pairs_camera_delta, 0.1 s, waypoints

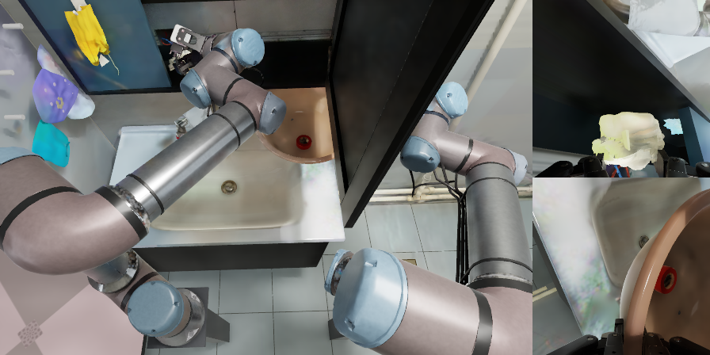R 238 -129 932, -49 10 87, -79 -48 -39, 16. L -230 -337 901, -63 -21 74, -65 67 -36, 50. Camera 1008, -2 -48 -88

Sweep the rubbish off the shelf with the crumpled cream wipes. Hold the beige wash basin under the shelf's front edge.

R: position x=+1 y=-1 z=+0 rotation rx=+0.1 ry=+0.5 rz=+0.1 grip=-16 | L: position x=-23 y=-4 z=+2 rotation rx=+1.9 ry=-9.2 rz=-10.7 grip=-40
